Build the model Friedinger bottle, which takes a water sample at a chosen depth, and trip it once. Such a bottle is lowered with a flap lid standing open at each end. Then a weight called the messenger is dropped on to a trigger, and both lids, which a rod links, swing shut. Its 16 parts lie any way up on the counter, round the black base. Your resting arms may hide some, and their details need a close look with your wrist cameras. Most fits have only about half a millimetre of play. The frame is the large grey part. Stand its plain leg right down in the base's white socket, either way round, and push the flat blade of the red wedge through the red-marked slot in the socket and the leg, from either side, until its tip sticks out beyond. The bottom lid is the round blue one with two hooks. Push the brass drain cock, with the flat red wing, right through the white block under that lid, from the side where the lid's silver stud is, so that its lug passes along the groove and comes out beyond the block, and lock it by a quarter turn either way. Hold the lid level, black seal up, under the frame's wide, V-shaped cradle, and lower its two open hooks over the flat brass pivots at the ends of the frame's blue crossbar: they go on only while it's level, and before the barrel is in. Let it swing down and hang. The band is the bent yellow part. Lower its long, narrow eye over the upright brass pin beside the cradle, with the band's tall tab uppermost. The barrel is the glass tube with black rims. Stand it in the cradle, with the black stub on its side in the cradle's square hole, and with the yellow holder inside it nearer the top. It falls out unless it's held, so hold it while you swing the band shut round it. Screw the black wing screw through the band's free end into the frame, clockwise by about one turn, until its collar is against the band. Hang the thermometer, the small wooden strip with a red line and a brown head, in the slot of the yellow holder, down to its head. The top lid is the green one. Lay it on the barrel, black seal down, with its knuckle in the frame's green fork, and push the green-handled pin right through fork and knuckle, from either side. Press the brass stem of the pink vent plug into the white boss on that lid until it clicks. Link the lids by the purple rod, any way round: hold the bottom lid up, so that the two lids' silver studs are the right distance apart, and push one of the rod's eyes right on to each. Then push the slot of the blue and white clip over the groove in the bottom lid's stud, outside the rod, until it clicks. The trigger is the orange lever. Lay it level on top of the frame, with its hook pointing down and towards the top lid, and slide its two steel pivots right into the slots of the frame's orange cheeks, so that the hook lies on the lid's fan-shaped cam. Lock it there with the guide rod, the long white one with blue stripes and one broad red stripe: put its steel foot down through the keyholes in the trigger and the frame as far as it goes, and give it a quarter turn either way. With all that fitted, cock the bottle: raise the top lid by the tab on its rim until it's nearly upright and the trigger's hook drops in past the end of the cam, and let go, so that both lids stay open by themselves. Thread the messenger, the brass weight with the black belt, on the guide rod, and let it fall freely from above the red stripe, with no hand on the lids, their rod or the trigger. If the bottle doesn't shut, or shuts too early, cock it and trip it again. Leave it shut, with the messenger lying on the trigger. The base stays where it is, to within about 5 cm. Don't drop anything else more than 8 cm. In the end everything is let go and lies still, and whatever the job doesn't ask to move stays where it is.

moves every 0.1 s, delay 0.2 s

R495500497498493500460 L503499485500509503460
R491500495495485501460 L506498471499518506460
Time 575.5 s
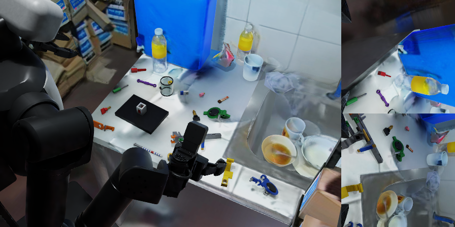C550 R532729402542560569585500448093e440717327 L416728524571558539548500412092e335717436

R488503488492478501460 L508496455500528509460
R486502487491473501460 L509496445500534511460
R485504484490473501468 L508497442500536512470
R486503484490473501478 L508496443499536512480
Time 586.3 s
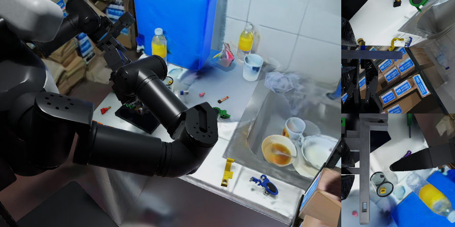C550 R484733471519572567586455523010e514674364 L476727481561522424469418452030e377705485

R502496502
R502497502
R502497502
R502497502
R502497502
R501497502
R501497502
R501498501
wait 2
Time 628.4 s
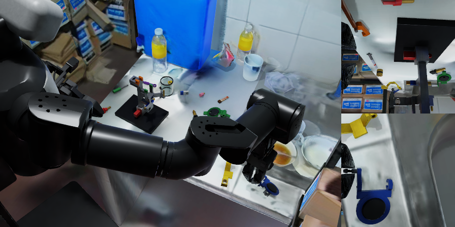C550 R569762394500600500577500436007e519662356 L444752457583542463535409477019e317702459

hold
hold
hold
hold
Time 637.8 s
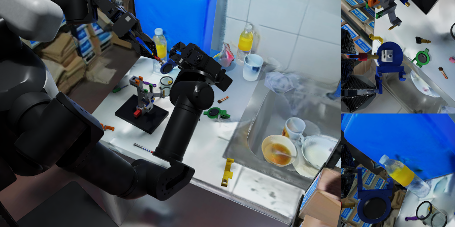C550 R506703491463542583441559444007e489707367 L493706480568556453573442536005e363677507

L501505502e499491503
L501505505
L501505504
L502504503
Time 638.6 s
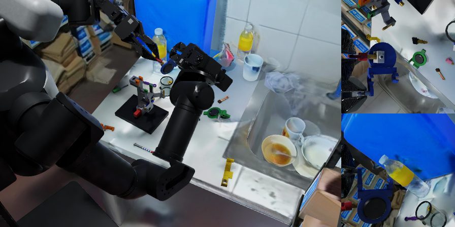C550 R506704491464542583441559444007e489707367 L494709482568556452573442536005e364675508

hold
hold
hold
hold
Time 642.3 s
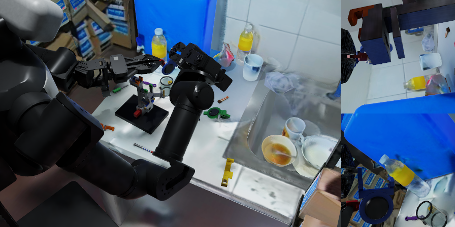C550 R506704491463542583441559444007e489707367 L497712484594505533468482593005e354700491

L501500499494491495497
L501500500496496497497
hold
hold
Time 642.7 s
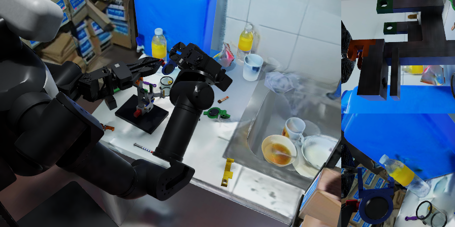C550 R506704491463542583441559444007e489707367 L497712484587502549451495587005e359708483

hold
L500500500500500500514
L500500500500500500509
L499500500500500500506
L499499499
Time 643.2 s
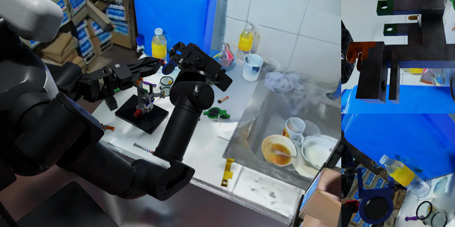C550 R506703491463542583441559444007e489707367 L497712484587502550450496587012e359709482

L492499494
L485498490
R496503487498496494494 L477500486499501501500
R492505473496493488494 L473501484497503501500
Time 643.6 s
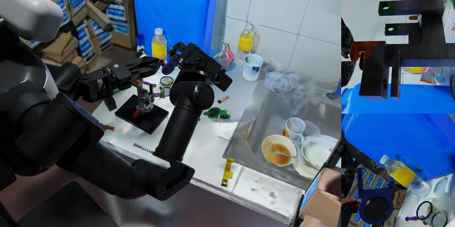C550 R506703491463542583441559444007e489707365 L494711483587502550450496587013e356708483

R489509459495489481494 L479505495490512503500
R484511451494486477494 L486509505483519505500
R484516450493485475494 L488504521483520505500
R481519451493484473494 L490504520482522505500
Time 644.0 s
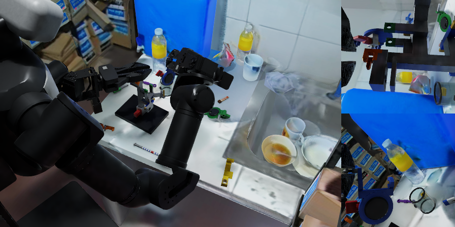C550 R502706478463555575462565434007e492705358 L487715478592512537462506592013e347702486

R479526454493484472494e516478457 L490503524483521506500
R478529456493483472494e518473457 L490505525483521506500
R477535459491482471494 L491505525483521506500
R475536463491482471494 L492507525482521506500
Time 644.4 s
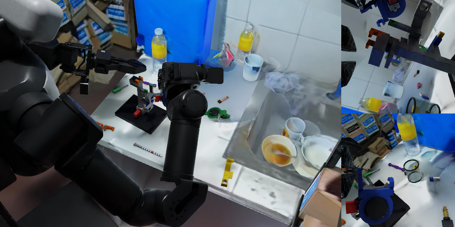C550 R493716456475577559511563423007e497699341 L482719483596527492497536593013e338685497

R472539468492482472494e507484484 L493506526482521506500
R472542472492482471494e507487490 L494507525481521506500
R472545478492481472494 L498504520486515504500
R471546485492482474494 L501504515491509503500
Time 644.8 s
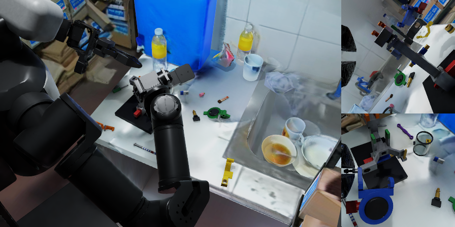C550 R484732443500589545554538425007e499694334 L478722490583527452522562575013e343680502

R473545491493484477494 L501502505496505502500
R471543495493485479494e488520521 L501501502
R484525507495491488494e496512525 L500500499
R493505520498496497494
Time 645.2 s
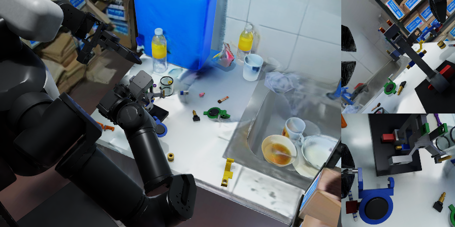C550 R476748439522590539577509436006e497698338 L478723494579526444526569568013e352681504

R508493529
R506493530
R506494523e510492524
R505494516
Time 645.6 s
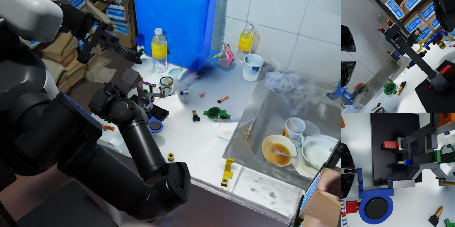C550 R474751448525589537580502441006e496701349 L478723494579526444526569568013e352681505

R503497508
R501499503
hold
hold
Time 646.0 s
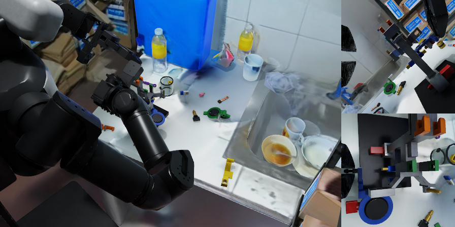C550 R475749452526589537580502441006e499700355 L478724494579526444526568568013e352681505

hold
R502496502500499500494
R503492503500498501494
R505492507
R506494509e512486509
R504495513e513485514
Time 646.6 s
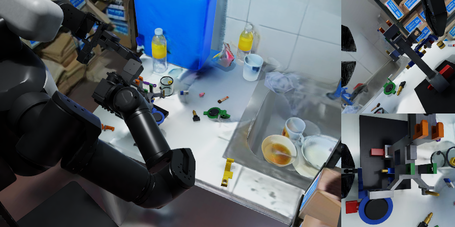C550 R476748453524590537581502442006e500698356 L478724494578526444526568568013e352681505

R505496515
R503497515
R501497513499500499494
R500499511498500497494e507488520
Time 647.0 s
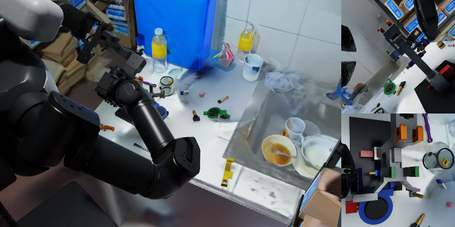C550 R477746458524589538581503442006e503694361 L478724494578526444526568568013e352681505

R499500510498500496494e509484522
R499501508497499495494
R499501507497499495494
R499500506498500496494e508480519
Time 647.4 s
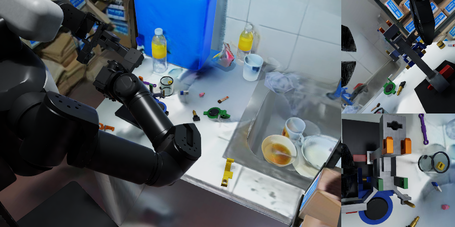C550 R476746462528590534581497442006e505690369 L478724494578526444526568568013e352681505

R501499504498500497494e507482515
R501499503
R501499502
hold
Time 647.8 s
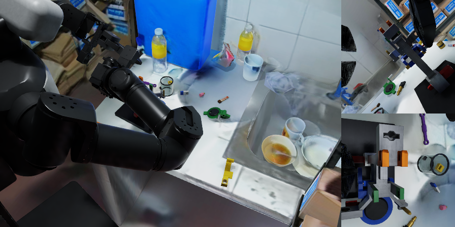C550 R476746464532589532581492442006e507684375 L478724494578526444526568568013e352681505

hold
R500501501498500497494
R501502501496500494494
R502501500497499495494
R503501500499499497494e505479511
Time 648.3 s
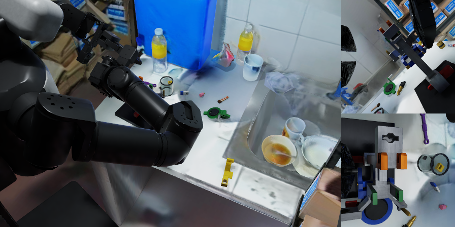C550 R476747464534589530581489442006e508682378 L478724494578526444526568568013e352681505

R501504500e505481508
R501504500
R500505499
R500506500
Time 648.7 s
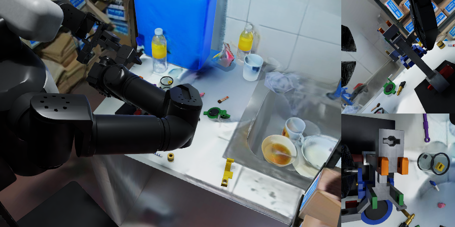C550 R476748464537589529581485443006e509674383 L478724494578526444526568568013e352681505

R500506500e502486507
R499506500e503483509
R501502500
R500502500
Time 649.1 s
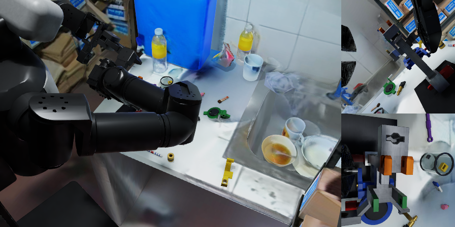C550 R476750464536589529580486442006e510671384 L478724494578526444526568568013e352681505

hold
Re501493503
Re501493503
hold
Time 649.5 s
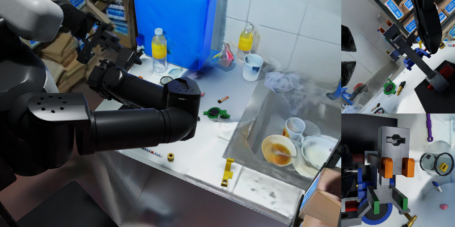C550 R476751464537589529580485442006e510669386 L478724494578526444526568568013e352681505

hold
hold
R499499500502500503494
R499499500504500506494
R500498500506500509494
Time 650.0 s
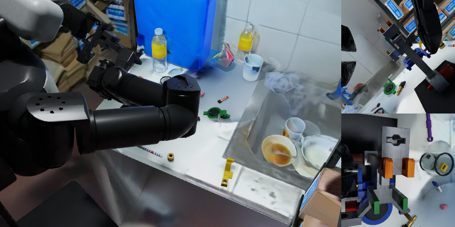C550 R476751464536589529581486443006e511668385 L478724494578526444526568568013e352681505

R500497500508500511494e512493475
R500498500506500509494e509493480
R501498499503500506494
R500499499502500503494
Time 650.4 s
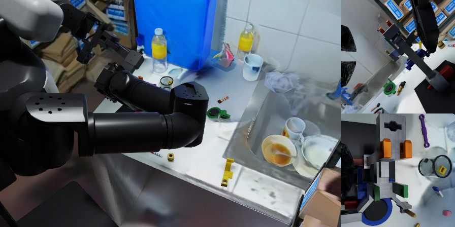C550 R476750464525589537582502442007e514667378 L478724494578526444526568568013e352681505

hold
hold
hold
hold
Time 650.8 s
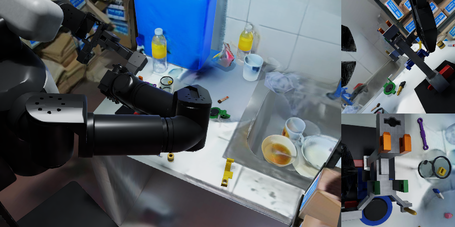C550 R476750464521589540582506443007e515666375 L478724494578526444526568568013e352681505

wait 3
R501500500500500500514
R501499500500500500513
R500499500500500500511
hold
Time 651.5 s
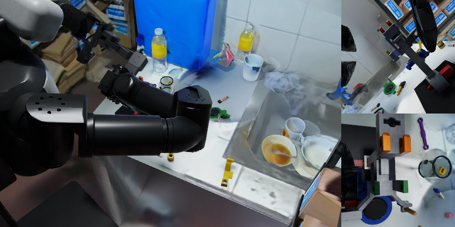C550 R476750464521589540582506442014e515666374 L478724494578526444526568568013e352681505

R498491496
R496483493
R496471491
R497463488501499499500
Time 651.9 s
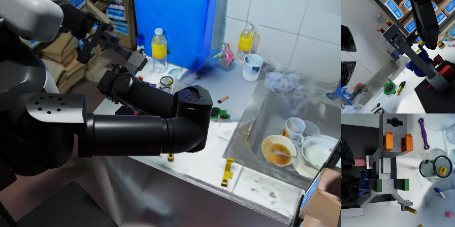C550 R475747462521590539582506442018e516664373 L478724494578526444526568568013e352681505

R507456489505495497500
R516453489507492495500
R531471482506494495516
R539490476505496497516
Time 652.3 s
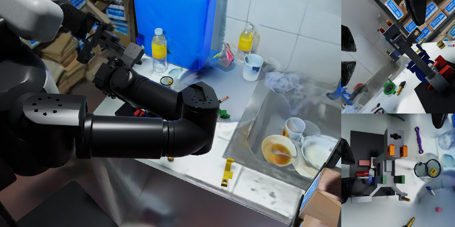C550 R477731457521587545585506448018e518658363 L478724494578526444526568568013e352681505

R546506469502498498512
R548511467502498498500
R549514467502498498500
R550515466502499498500
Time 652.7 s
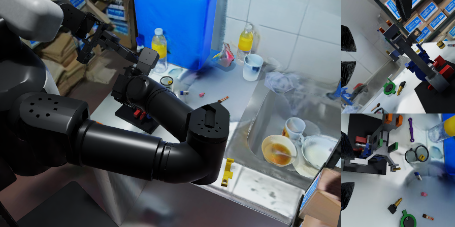C550 R491729448521583551588506454033e518653343 L478724494578526444526568568013e352681505

R550514466502499498500
R550514465501499498500
R550514466501499498500
R550514466502499498500
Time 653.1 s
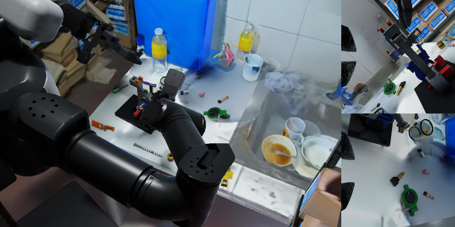C550 R510735434521581555591505458033e511651321 L478724494578526444526568568013e352681505

R549514465502498498500
R548516464501498498500
R548517465501499498500
R548517465502499499500
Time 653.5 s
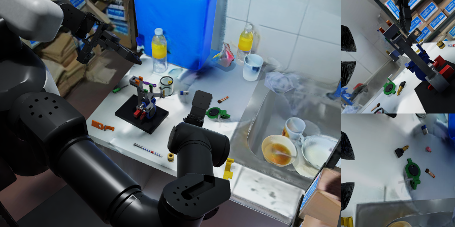C550 R532741419521578560593503463033e503651308 L478724494578526444526568568013e352681505

R538529470503497498500
R529541475503496497500
R513546481502496499500
R508541487502496498500
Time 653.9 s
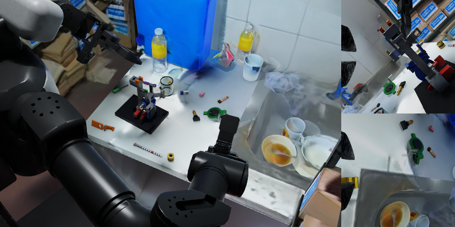C550 R549750409521572566595501468033e501652306 L478724494578526444526568568013e352681505

R503529492500497499500
R500519492
R500507498
R499504499
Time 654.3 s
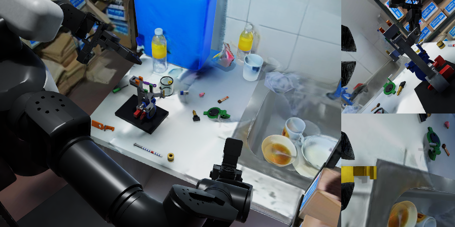C550 R551761406520571568596500472033e504654309 L478724494578526444526568568013e352681505

R499502500
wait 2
R502511510501500500500
R505521520
R502523517
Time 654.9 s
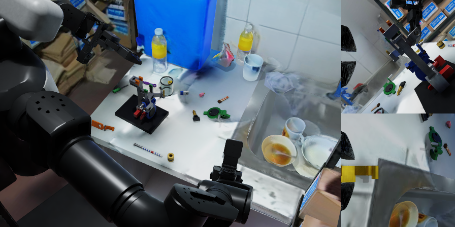C550 R552762408520570568596500471033e505655312 L478724494578526444526568568013e352681505

R503518512
R503512507
R501508504
R501504500500500500466
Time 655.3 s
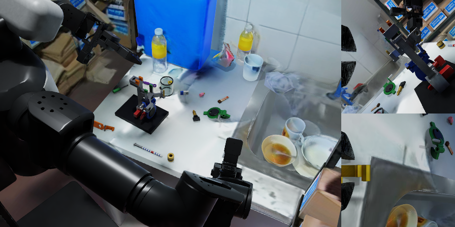C550 R553768414520570569596500472033e509659318 L478724494578526444526568568013e352681505

R500503499500500500466
R499502499500500500476
R499502500500500500483
R499502499499500500483
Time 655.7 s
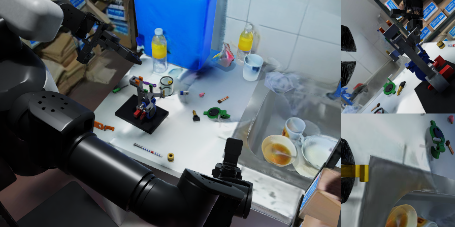C550 R554769414520570569596500472017e510660320 L478724494578526444526568568013e352681505

R499502499499500500483
R499502499
R499502499
R499502499
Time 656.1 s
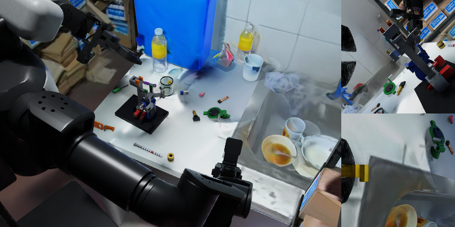C550 R554769415520570569596500472017e510659320 L478724494578526444526568568013e352681505

R499502499
R499502499
R499502499
R499502499
R499502499
R499502499
R499492499
R499483499
R501468501
R502458506502499498490
R492455521503496487490
